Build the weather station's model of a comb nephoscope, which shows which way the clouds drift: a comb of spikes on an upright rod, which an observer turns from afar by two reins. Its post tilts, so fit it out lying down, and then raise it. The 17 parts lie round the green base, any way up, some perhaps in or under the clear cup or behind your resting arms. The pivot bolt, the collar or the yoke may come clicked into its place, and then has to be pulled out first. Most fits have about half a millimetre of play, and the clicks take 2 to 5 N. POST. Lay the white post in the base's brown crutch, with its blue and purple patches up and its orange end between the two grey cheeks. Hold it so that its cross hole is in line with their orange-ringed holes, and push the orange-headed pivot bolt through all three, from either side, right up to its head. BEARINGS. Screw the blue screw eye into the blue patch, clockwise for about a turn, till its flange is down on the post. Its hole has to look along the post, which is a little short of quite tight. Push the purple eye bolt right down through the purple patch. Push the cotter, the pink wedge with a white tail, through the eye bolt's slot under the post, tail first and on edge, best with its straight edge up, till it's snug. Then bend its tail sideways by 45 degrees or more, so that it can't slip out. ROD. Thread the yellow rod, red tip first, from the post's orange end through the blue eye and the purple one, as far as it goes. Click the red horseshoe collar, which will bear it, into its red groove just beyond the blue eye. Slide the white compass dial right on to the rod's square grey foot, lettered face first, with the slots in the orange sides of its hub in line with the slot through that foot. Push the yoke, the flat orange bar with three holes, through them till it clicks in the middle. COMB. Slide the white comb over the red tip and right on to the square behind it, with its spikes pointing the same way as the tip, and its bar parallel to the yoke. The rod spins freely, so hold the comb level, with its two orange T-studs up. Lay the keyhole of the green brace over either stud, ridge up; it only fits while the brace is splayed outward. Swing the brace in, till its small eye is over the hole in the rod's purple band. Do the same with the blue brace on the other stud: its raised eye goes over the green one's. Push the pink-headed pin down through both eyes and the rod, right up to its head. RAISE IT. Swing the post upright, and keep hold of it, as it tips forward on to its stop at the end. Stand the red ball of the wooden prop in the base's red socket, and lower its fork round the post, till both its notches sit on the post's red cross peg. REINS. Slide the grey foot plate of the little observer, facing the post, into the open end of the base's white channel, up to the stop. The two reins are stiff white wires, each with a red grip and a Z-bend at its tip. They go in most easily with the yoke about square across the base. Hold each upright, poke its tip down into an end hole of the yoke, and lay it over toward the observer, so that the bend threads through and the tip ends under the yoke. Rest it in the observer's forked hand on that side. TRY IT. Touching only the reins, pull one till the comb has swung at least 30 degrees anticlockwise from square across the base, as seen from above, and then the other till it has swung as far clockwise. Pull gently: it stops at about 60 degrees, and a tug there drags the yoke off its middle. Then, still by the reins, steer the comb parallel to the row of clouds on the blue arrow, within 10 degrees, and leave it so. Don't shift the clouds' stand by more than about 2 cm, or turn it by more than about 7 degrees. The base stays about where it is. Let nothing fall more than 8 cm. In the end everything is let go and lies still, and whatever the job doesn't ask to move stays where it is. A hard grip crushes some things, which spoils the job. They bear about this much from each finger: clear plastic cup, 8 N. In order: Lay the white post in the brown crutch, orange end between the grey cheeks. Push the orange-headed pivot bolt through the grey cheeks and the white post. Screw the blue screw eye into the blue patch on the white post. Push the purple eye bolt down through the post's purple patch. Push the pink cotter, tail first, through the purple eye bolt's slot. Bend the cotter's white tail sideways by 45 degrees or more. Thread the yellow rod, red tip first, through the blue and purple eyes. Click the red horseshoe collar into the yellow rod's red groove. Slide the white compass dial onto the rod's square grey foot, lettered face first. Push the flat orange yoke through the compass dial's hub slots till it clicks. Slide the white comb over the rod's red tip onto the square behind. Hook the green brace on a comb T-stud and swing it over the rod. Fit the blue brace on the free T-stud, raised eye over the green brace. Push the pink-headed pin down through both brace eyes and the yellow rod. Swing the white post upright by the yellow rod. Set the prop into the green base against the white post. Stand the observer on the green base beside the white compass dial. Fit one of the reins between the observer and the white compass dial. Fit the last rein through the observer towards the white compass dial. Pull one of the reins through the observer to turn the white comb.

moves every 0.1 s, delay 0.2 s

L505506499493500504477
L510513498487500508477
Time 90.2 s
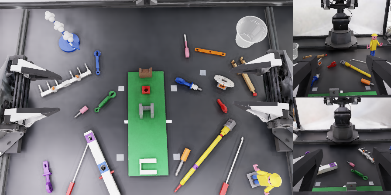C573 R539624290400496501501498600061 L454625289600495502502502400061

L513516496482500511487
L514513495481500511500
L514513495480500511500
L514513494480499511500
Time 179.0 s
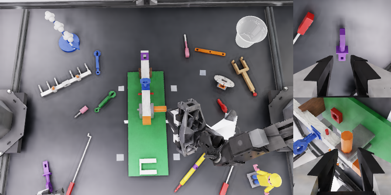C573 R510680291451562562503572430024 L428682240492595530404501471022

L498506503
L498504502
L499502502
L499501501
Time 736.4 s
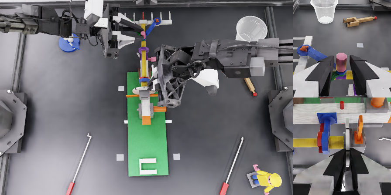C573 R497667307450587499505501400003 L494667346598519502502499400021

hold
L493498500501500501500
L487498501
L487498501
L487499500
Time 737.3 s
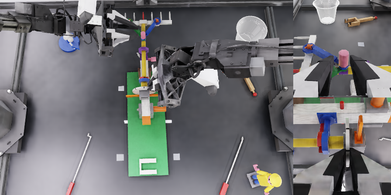C573 R497667307450587499505501400003 L490665346598518502502501400021

L489500498
L490501498
L493501498
L496501497
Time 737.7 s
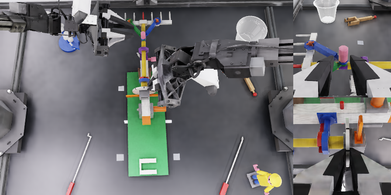C573 R497667307450587499505501400003 L487664346598518502502501400021

L497502497
L497503497
L497503498
L497502498
L498501498
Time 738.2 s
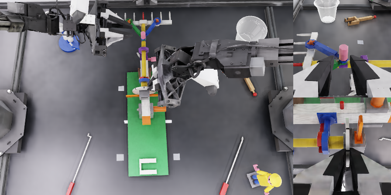C573 R497667307450587499505501400003 L486664346598518502502501400021

hold
hold
hold
R500500500500500500514
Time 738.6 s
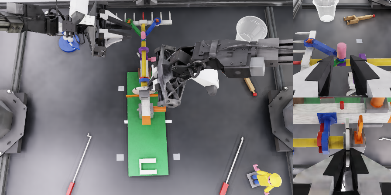C573 R497667307450587499505501400003 L486665346598519502502500400021

hold
hold
R499500500500500500492
R499499499500500500491
hold
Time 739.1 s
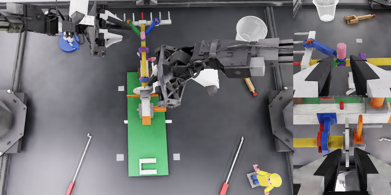C573 R497667307451587499505501400013 L485665346598519502502500400021

hold
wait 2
R500500500500500500507
R499500500500500501507
R499500500500500501505
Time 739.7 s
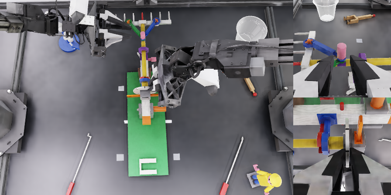C573 R497668307451587499505501400006 L485665346598519502502500400021

hold
hold
hold
R505494500
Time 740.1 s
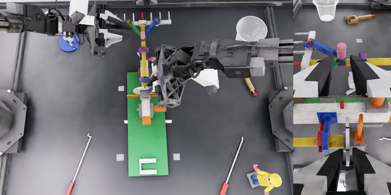C573 R497667307450587499504501400012 L485665346598519502502500400021

R508487501
R514476501
R517470502
R513478502
R507489504
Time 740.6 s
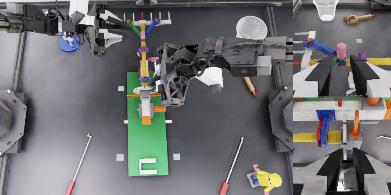C573 R499663306451587498505501400012 L485665346598519502502500400021

R504496504
R503498504
R503497504
R503497504
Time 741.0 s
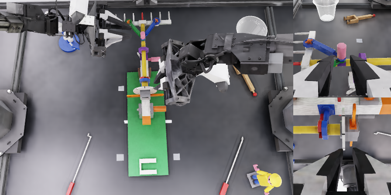C573 R501659306451587498506501400012 L485665346598519502502500400021

R502498503
R501500502
hold
hold
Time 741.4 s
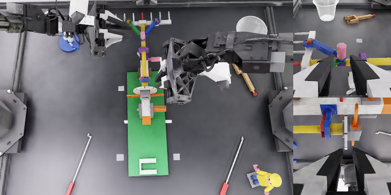C573 R502659307450587498505501400012 L485665346598519502502500400021

hold
R500499502504495499513 L500490500
R499499504509489499513 L500478500
R498498506511486499507 L500466500
R496497506511486499500 L501459501
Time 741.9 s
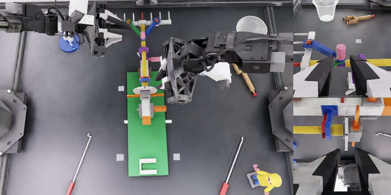C573 R502659307451587499508503400020 L485663346598519502502499400021

R495496506509489499500 L501462502
R496497505510488499500 L501477502
R495498506512485498500 L501490502
R495498507514484498500 L502496503
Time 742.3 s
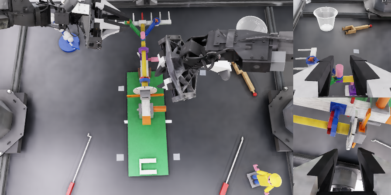C573 R502658309452588502524515404024 L485651345598519502502499400021

R494498507514483498500 L502497503
R494499506514483498500 L502497502
R494498507514483498500 L501498502
R495499507514483498500
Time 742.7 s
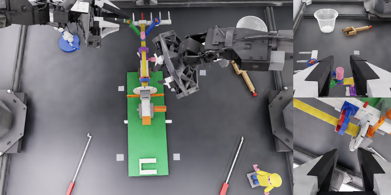C573 R502657311453588507542529414024 L485650345598519502502500400021

R494498506514483498500
R494499506514483498500
R494498506514483498500
R493499506514482498500
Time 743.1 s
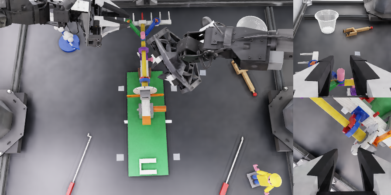C573 R501656313453588511559540430024 L485650346598519502502500400021

R493499506514482498500
R493501506514483498500
R493503507514483498500
R493506507514483497500
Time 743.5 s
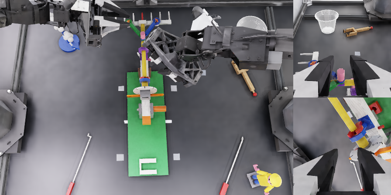C573 R501656315453587516573548451024 L485650346598519502502500400021

R493511506514483497500
R494515505513484496500
R495518505512486496500
R496518503510488496500
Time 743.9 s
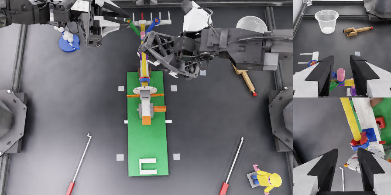C573 R500657317451585520581552474024 L485650346598519502502500400021

R497513501506491497500
R498512500505493498500
R498513500505493498500
R498514501506492497500
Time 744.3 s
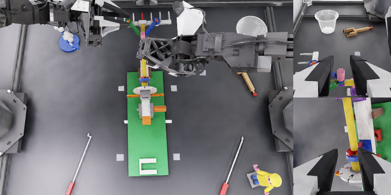C573 R499661319451584522585552489024 L485650346598519502502500400021

R498514500506492497500
R497513501506492497500
R498511500505494497500
R498507499503496498500
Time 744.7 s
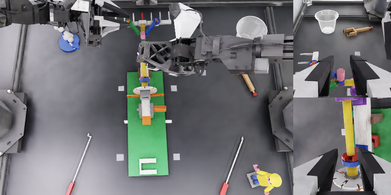C573 R499664319451584524586551498024 L485650346598519502502500400021

R499506498502497499500
R498506498501497499500
R498505497501497499500
R498505498
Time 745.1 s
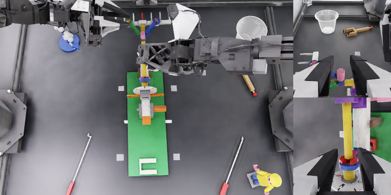C573 R499665320451584525586550501024 L485650346598519502502500400021

R499503498
R498501498
R499501498
R499500498
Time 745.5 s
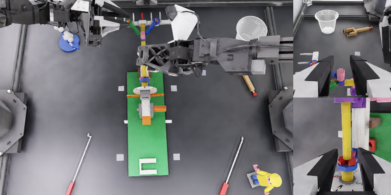C573 R499666320451584524587549503024 L485650346598519502502500400021

hold
hold
hold
hold
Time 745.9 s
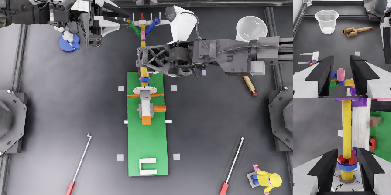C573 R499666319451584524587549504024 L485650346598519502502500400021

R496506503
R493511505
R493513506
R493509507
R493506507
R494505507
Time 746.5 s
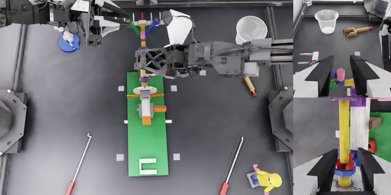C573 R497671319452584523587549505024 L485650346598519502502500400021

R494504508
R494504508
R494502508
R496502508
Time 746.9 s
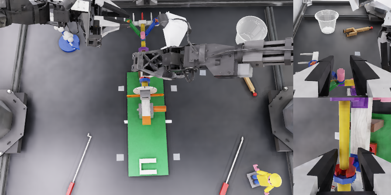C573 R495674319452584523587548506024 L485650346598519502502500400021

R496500507
R497499507
R498498507
R498497506
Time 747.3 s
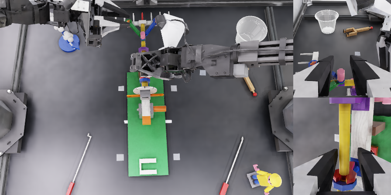C573 R494676320452584523587548506024 L485650346598519502502500400021

R498496506
R498496506500502501475
R499496506500502501475
R500498505500502501488
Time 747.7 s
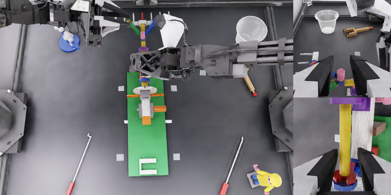C573 R494675320451584523587549506018 L485650346598519502502500400021

R500498504500502501489
R500498504500501500489
R500499503
R500499503
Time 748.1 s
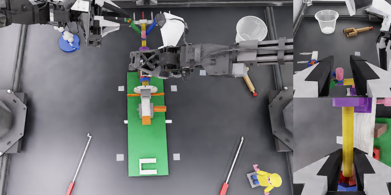C573 R494675321451584524587549505011 L485650346598519502502500400021

R500499503
R500499502
R500499503
R500499502
R501500502
R500500502
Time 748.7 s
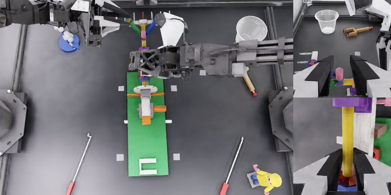C573 R494675321451584524587549505011 L485650346598519502502500400021

hold
R500499502
hold
R500499502
R501500502
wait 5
R500495498506500500490
R500490494511500500490
R500485490516499500490
R501481487519498500490
R502477484522497501490
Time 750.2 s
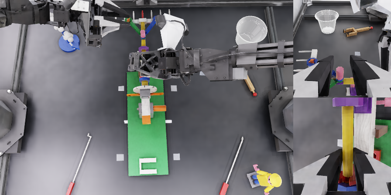C573 R493674321452582530587548506011 L485650346598519502502500400021

R501476481523497501490
R502476478524497500490
R502477477524497500490
R502479475525497500490
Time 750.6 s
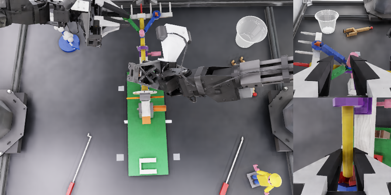C573 R493669318452573549587546517011 L485650346598519502502500400021

R501480474525497501490
R498478469526496501490 L500503501
R497477464526494501490 L500503502
R495477457526493501490 L500503502
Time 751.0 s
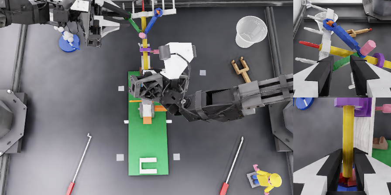C573 R495666316455559567589539525012 L486649345598518502502500400021

R493477453527492502490 L499503503
R492478448527491502490 L499503503
R491480445526490502490 L499501503
R491483444525490503490
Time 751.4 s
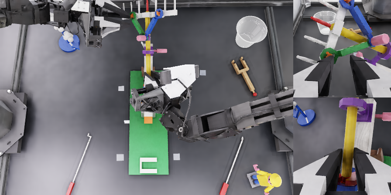C573 R497663312459539582590529532013 L486649345598519502502501400021

R491487442525490503490
R492490441525490502490
R494494442524490502490 L501498498
R496498445522491502490 L502498497
